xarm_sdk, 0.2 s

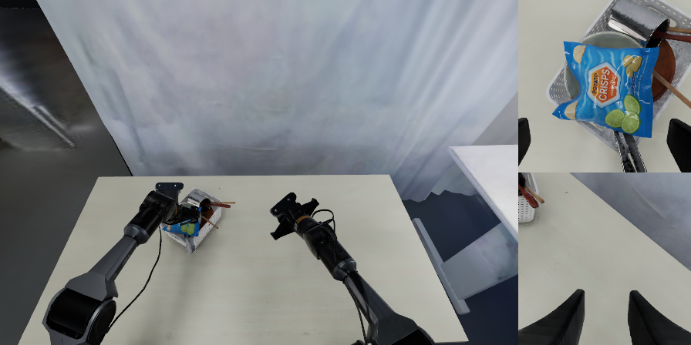R 375 -152 260, 73 22 -64, 53 -78 33, 30. L 397 204 204, 44 10 -89, 5 -99 -9, 100. Camera -68 -34 955, 66 -4 -75, -3 -100 3
right.set_servo_cartesian([374.8, -151.7, 260.3, 153.1, -43.9, 53.3])
right.set_gripper_position(257)
left.set_servo_cartesian([397.5, 204.0, 204.2, -174.1, -26.0, 0.3])
left.set_gripper_position(850)

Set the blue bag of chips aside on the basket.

right.set_servo_cartesian([394.0, -127.5, 245.5, 152.4, -40.1, 57.6])
right.set_gripper_position(253)
left.set_servo_cartesian([403.9, 191.3, 192.0, -173.5, -24.1, 0.0])
